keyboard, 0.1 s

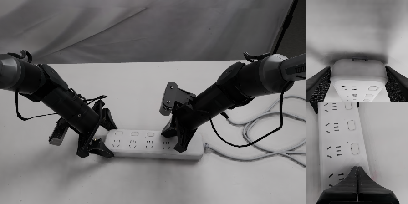R 25 425 340, -58 80 14, 23 0 97, 0. L -122 445 332, 52 86 -4, 4 2 100, 73. Camera 465, -2 68 73, 100 2 0

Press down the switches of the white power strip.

R> a1 r14 w2 L> x41
